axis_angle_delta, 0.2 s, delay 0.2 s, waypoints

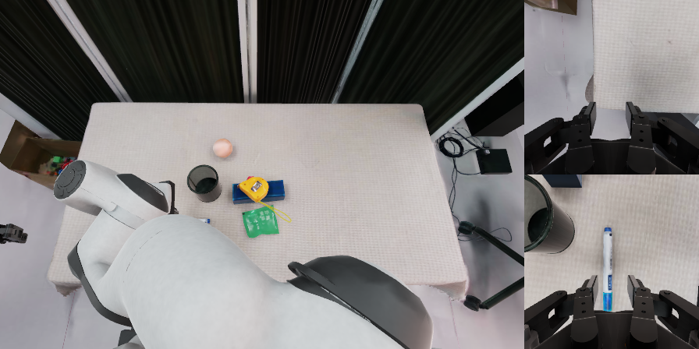R 339 235 91, 2 -23 -97, -99 -15 2, 35. L 253 536 218, 0 1 -100, 9 -100 -1, 35. Camera 198 1 840, 36 0 -93, 6 -100 2

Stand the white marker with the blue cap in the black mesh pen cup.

right position: 0.6 2.3 0.3; rotation: -0.02 -0.77 -0.63 1.6; gripper: 3.5
left position: -2.6 3.2 1.6; rotation: -0.28 0.17 -0.95 1.2; gripper: 3.5
